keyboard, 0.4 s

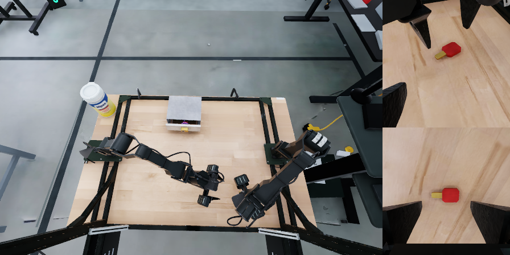R 262 875 14, 0 100 0, 34 0 -94, 67. L 136 836 43, 82 50 -27, -32 0 -95, 79. Camera 920, 0 92 40, 100 0 0

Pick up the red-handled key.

R> f15 w1
